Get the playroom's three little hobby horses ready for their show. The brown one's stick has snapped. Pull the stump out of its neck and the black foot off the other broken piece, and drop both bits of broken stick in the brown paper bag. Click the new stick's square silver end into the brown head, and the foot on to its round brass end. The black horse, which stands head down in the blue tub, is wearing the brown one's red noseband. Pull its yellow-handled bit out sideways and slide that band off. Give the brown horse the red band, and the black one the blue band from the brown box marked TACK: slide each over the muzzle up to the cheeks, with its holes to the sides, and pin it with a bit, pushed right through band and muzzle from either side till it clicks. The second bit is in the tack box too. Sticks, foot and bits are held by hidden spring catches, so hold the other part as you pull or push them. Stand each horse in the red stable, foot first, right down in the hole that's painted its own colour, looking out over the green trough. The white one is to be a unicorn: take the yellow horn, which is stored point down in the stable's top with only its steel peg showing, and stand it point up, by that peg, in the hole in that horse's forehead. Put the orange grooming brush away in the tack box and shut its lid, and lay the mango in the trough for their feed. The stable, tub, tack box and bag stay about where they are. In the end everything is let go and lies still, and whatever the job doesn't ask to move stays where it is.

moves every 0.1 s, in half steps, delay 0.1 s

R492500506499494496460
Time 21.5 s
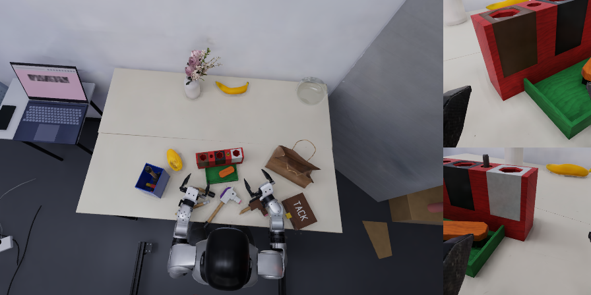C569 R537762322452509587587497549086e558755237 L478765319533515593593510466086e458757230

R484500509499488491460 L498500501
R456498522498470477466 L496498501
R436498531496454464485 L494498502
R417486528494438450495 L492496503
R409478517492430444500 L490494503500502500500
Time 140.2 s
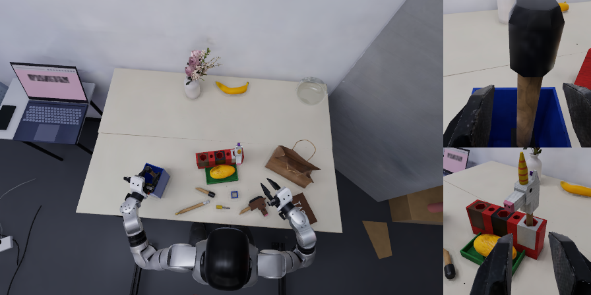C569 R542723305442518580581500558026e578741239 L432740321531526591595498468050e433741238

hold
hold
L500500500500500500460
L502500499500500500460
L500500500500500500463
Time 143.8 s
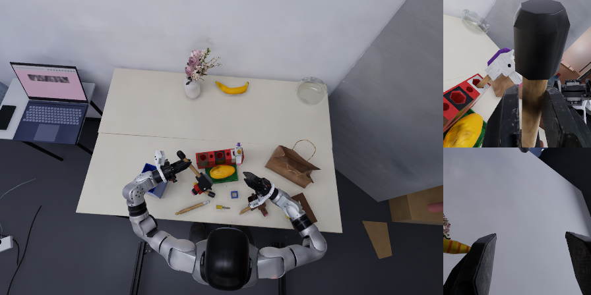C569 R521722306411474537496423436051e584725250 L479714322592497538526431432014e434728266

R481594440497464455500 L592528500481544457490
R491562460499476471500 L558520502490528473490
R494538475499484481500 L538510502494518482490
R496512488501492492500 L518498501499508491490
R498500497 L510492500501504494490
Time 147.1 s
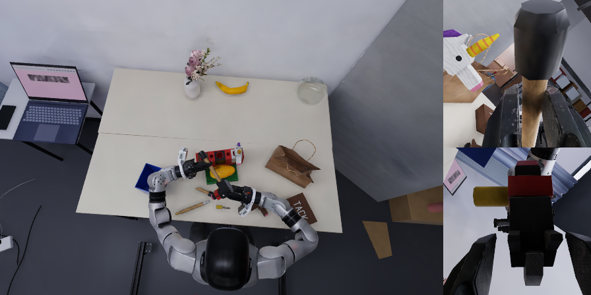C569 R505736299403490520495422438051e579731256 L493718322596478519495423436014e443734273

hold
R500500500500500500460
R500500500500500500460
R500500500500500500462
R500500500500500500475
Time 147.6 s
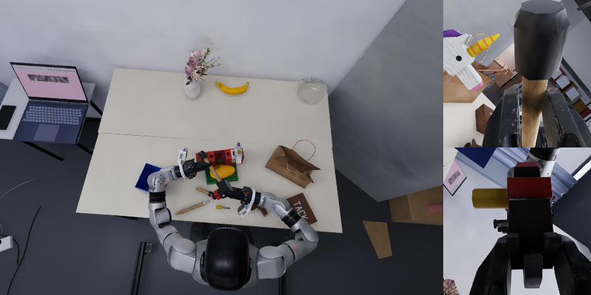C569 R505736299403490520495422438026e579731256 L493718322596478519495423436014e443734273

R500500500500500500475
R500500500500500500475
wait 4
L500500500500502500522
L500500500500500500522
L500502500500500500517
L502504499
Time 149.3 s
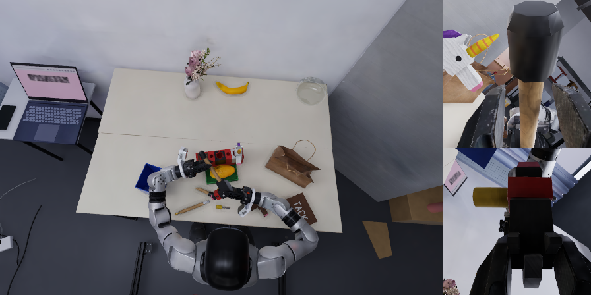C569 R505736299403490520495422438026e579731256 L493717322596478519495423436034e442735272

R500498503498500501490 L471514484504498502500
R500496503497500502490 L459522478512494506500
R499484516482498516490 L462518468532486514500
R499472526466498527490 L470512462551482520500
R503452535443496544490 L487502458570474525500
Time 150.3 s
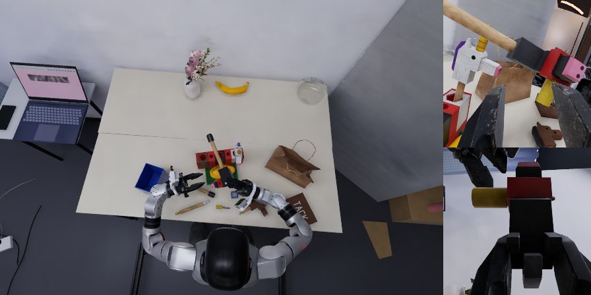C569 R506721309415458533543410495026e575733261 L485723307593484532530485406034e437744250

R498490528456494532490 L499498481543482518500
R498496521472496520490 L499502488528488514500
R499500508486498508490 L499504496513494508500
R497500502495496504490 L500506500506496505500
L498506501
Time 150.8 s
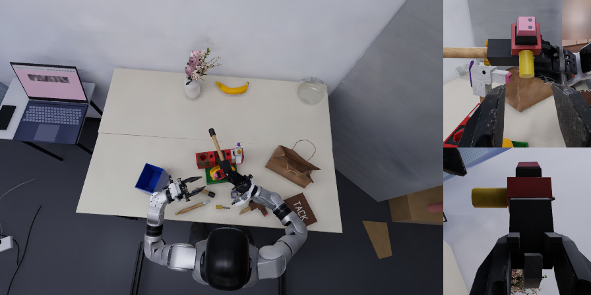C569 R506720313422453541557419514026e572736262 L485722304592483536537507407034e438747245

L500508500
R496500495 L498508501
R496500495 L498508501
R498500497 L498506501
L500504500
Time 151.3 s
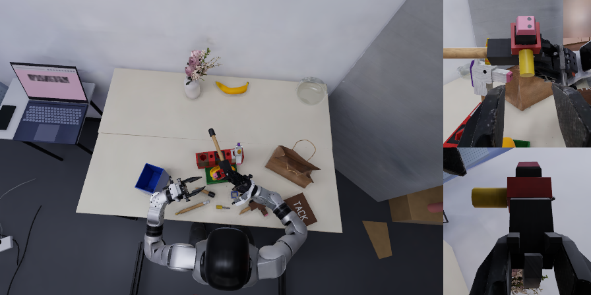C569 R506720313422453540556419515026e572736262 L485722304592484536538508408034e438747245

hold
hold
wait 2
L514498505499504496500
L528494512501508492500
L543492518501508492500
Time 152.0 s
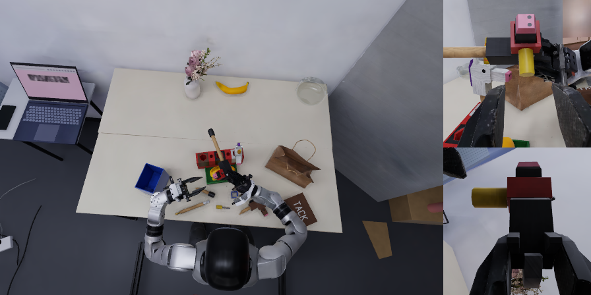C569 R506720313421453540556419515026e572736263 L487722304592482534536508407034e439747246

L547494520499506496500
L542496517
L534498513
L523500508
L516498505
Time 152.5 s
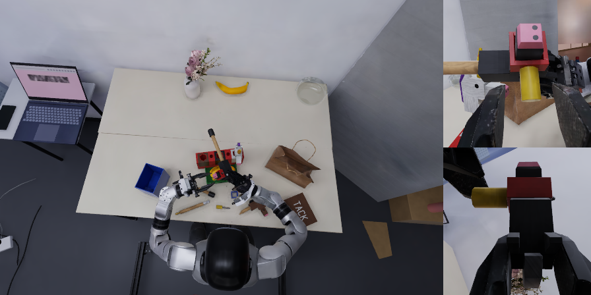C569 R506720313421453540556419515026e572736263 L495720308593481532534507406034e442748252

L510498503
L506498501
hold
hold
hold
hold
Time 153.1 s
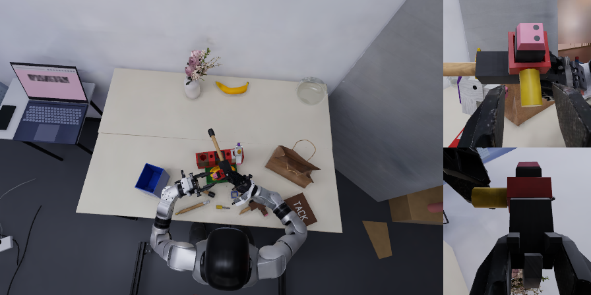C569 R506720313421453540556419515026e572736263 L496720308593481532533507406034e442748253

L500500500500500500466
L500500500500500500466
L502500499500500500479
L500500500500500500487
L500500500500500500487
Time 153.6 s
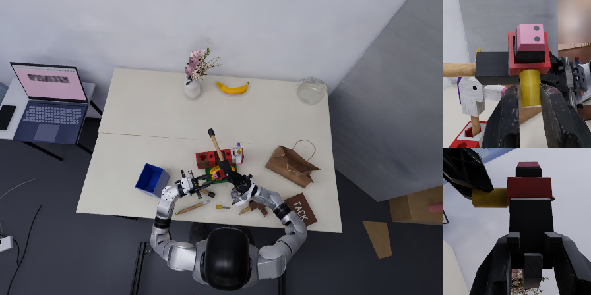C569 R506720313421453540556419515026e572736263 L496720308593481532534507406014e442748253

L500500500500500500487
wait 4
L496506498
L490514497
L483524497
L479534498
R502496503 L476538498
R501496502 L475538496
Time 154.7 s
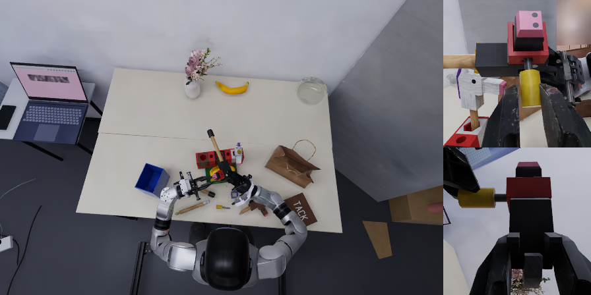C569 R505720313421454540556418515026e572736263 L494724307593479531533507406014e443749250

L476534498
L482526499
L487516499
L493508500
L494504502
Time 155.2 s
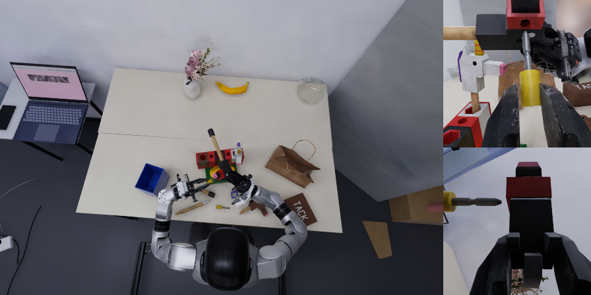C569 R506720313421453540556419515026e572736263 L491729306593481531533507406014e443750248

L496504501
L496502501
L496502501
hold
hold
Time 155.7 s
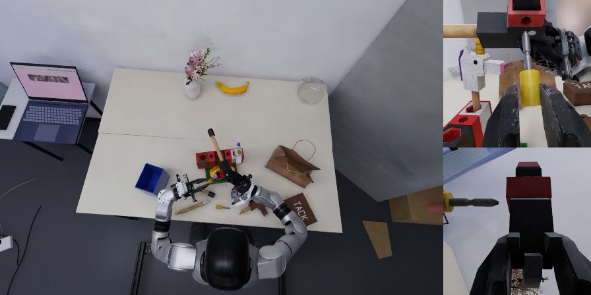C569 R506720313421453540556419515026e572736263 L490730306593481532534507406014e443750247

hold
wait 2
L494510502495496504490
L487518502490492510490
L464550504474480529490
L445572506461470545490
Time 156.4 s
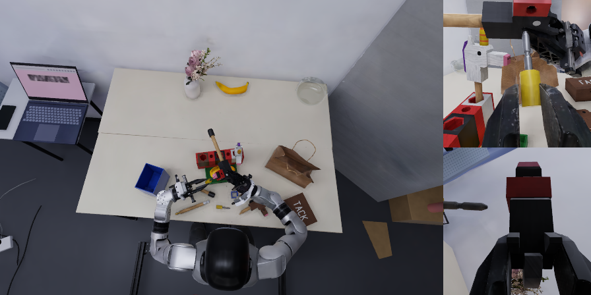C569 R506720313421453540556419515026e572736263 L487734307592489538538503408014e440748244

L426596507449460559490
L417604508444454566490
L410610509441452568490
L405612509441452568490
L410610506443454564490
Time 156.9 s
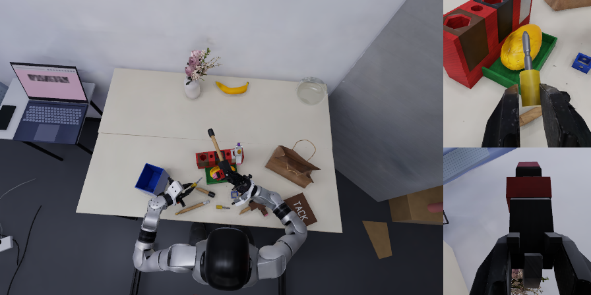C569 R506720313421453540556419515026e572736263 L469757308566550556568493427014e431738239

L417608501445456560490
L439592495459468542490
L455578493471478528490
L471556494486488515490
L484538499494494509490
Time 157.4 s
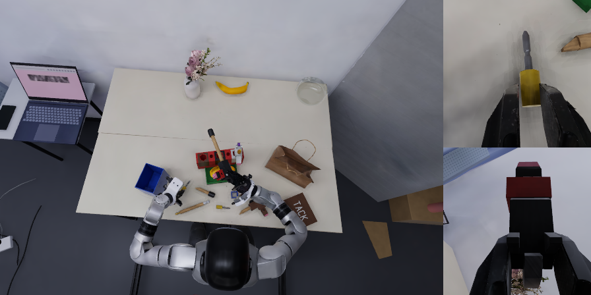C569 R506720313421453540556419515026e572736263 L458775307537580548582496443014e430735245

L490522503
L492514503
L492506506
L492502506
L491500504
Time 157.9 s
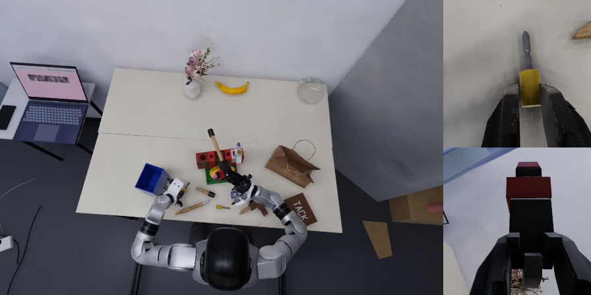C569 R506720313421453540556419515026e572736263 L458778307536580548583497444014e430736245

L492500503
L492498503
L492500503
L494500502
L496500501
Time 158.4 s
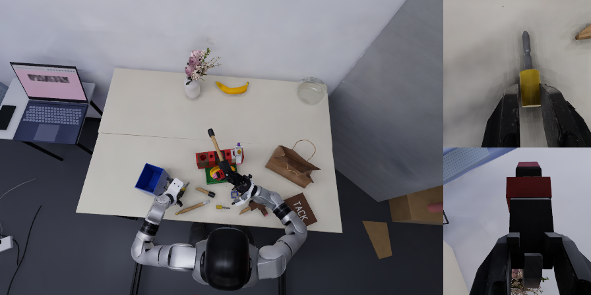C569 R506720313421453540556419515026e572736263 L458778308535581548583498444014e430736245

L497500500
hold
hold
hold
L500500500500500500520
L500500500500500500520
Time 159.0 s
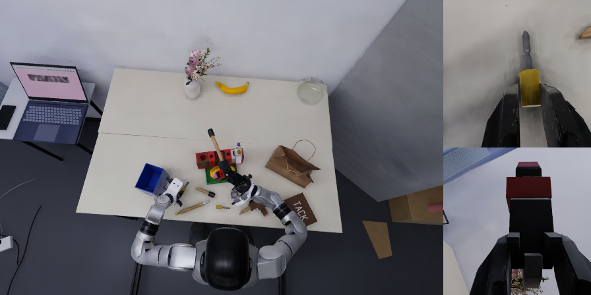C569 R506720313421453540556419515026e572736263 L457778308534581548583498445017e430736245

L500500500500502500516
hold
hold
hold
hold
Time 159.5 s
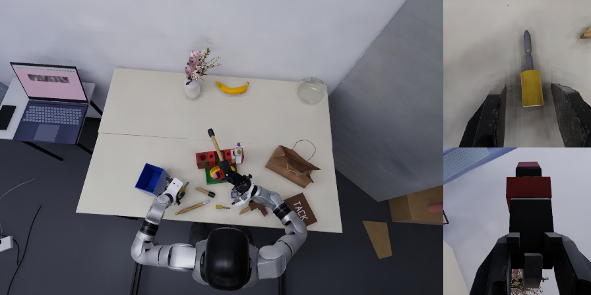C569 R506720313421453540556419515026e572736262 L457778308534581548583498444032e430736245

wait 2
R497504500499500498490 L501490502
R496506498498500497490 L501482502
R486514495494498492490 L508450501506502491500
R478520494493498490490 L516424501513506481500
R464528491491496484490 L526400496529516459500
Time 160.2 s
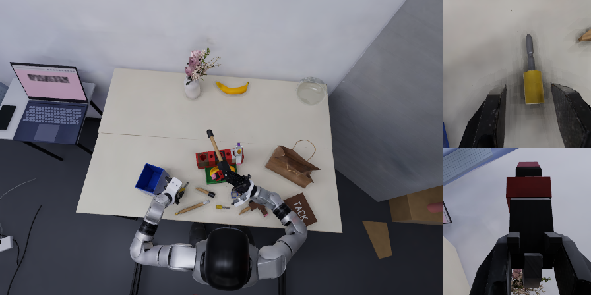C569 R504721312419457540553417517026e572736263 L457772308536579550583497444032e430735243

R455534489490496483490 L535388490542522442500
R443540487489494481490 L540376491557528429500
R437542489488494479490 L542368489564530424500
R440544492490492480490 L535372484564530421500
R446542494491494481490 L534376478562530423500
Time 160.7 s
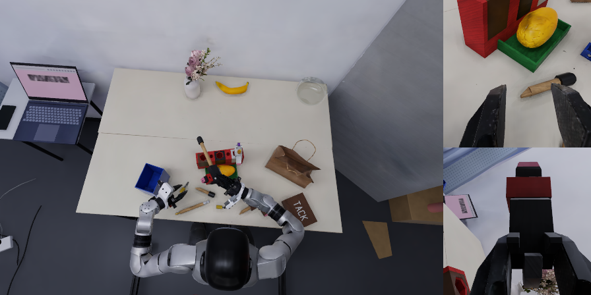C569 R493729310413471540541413526026e569738264 L465750305575530559565482426032e432739233

R460536497494494485490 L528396480554526431500
R471532501495498486490 L523412481544522441500
R481522501497498492490 L515442484528516460500
R486514501 L512462486517512473500
R493508500 L509480491509506486500
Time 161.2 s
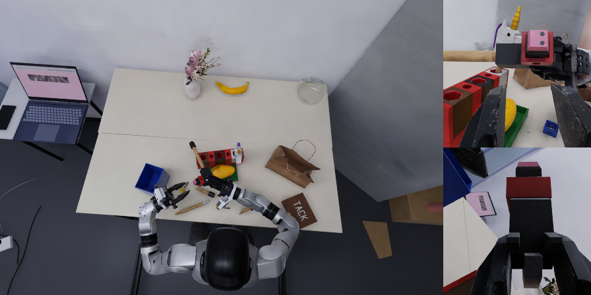C569 R487734310411479540535412531026e566739266 L469733302585483549547485413032e438747234

R494504499 L506488495503504490500
R495500496 L505494496501502494500
R495500496 L505494496
R496500495 L503496498
R495500494 L503496498
R496500495 L503496498
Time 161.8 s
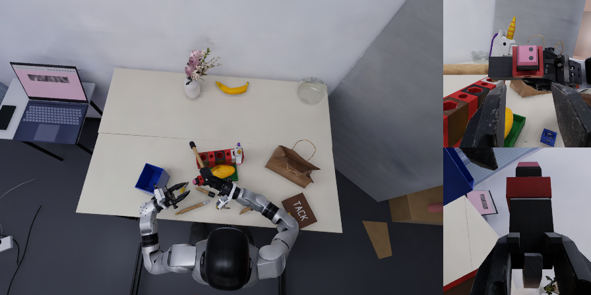C569 R487735311410479539534411531026e565739266 L470732302585479548546485412032e439747234

L503496498
hold
hold
hold
hold
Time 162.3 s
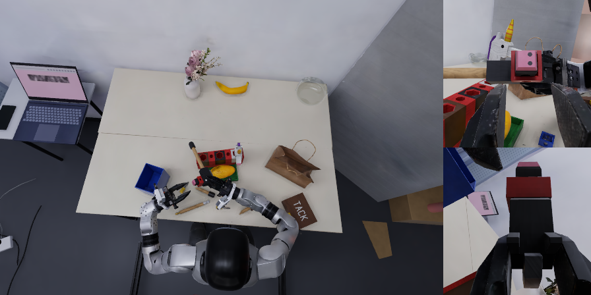C569 R486735310410479539534411531026e565739266 L470732301585478548545485412032e439748235

L511496509502506496519
L523492515503512493519
L535492521501512492511
L541494522498508494500
L537496520
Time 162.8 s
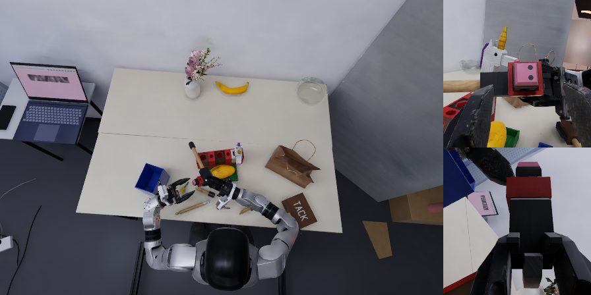C569 R486735310410479539534411531026e565739266 L475730304587473542539485409051e440749239

L531496515
L521498509
L515500507
L508500504
L504500502
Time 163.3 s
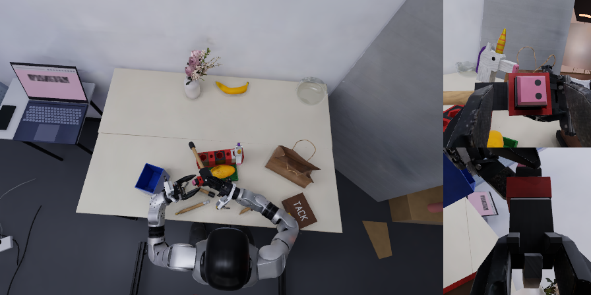C569 R486735310410479539534411531026e565739266 L479729307587473542539484409051e441750242

hold
hold
L503500500501500502460
L501502502501500502460
L501500502501500502462
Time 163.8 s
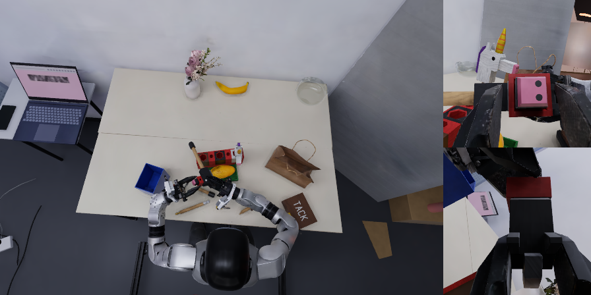C569 R486735310410479539534411531026e565739266 L480729307587473542539484409030e441750242

L502502499501500502471
L502502499498500501471
L502500499500502500471
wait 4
L493498497
L486494495
L477488492
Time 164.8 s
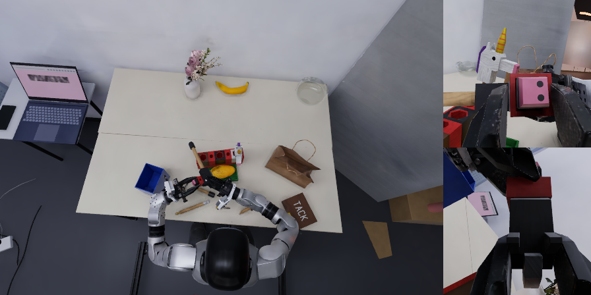C569 R486735310410479538534411531026e565739266 L479729306588474541538485409030e441749242

L467484489
R502500506 L461480491
R502500506 L459480491
R504500505 L463482493
R504500505 L468484494
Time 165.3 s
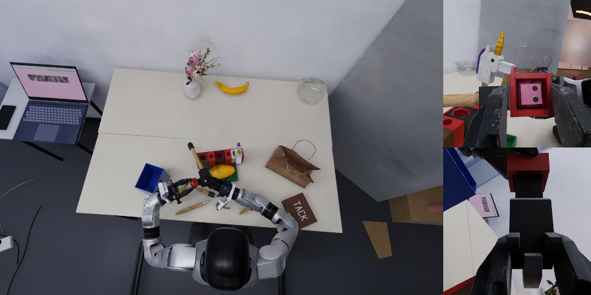C569 R486735310410479538533411531026e565739266 L474726304588474540537485408030e438747241

R502498503 L479490498
L486492501
L490496503
L490496503
L491496504
L491496504
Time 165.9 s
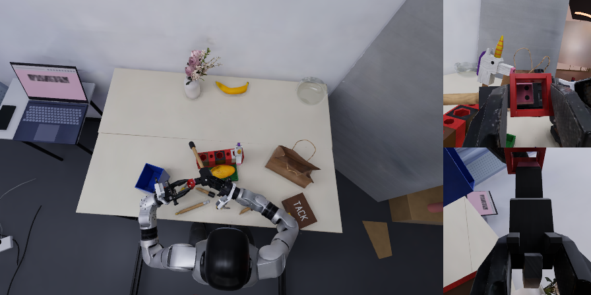C569 R486735310410479539534411530026e565739266 L472725303588474540537485408030e437746240

L492498503
L494500502
hold
hold
hold
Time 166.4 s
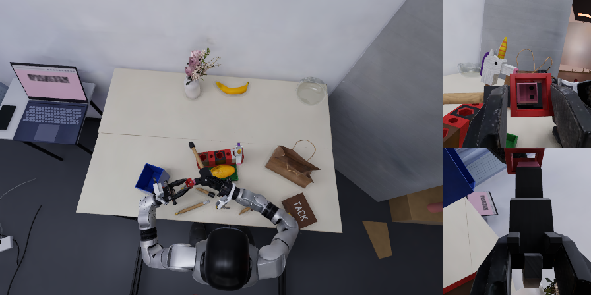C569 R486735310410479539534411531026e565739266 L471725304587474541538485409030e437746239

hold
L497506492495496506490
L491514484491494511490
L479544464475488530490
L468568452464482546490
L461600459455476565490
